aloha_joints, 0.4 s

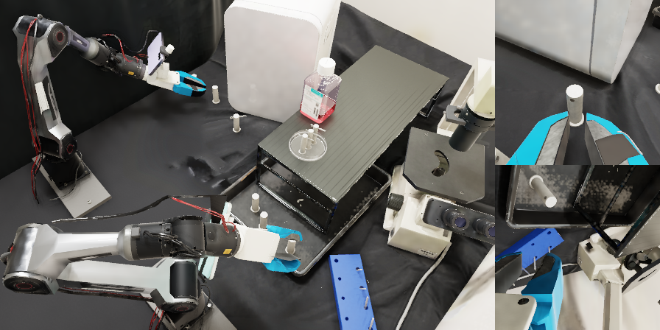R joints -38 32 -26 17 44 -16, 224 -379 143, 69 -28 -66, 72 37 59, 28. L joints 28 107 -49 87 -50 93, 480 237 63, 71 -51 -49, -59 -81 0, 13. Camera -108 -562 904, 44 44 -79, 71 -71 0
[0.497, 1.869, -0.849, 1.520, -0.876, 1.624, 0.09, -0.660, 0.560, -0.451, 0.305, 0.765, -0.285, 0.20]

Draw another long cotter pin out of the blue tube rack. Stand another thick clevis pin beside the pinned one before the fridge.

[0.497, 1.869, -0.849, 1.520, -0.876, 1.624, 0.10, -0.943, 0.713, -0.502, 0.426, 0.791, -0.645, 0.20]
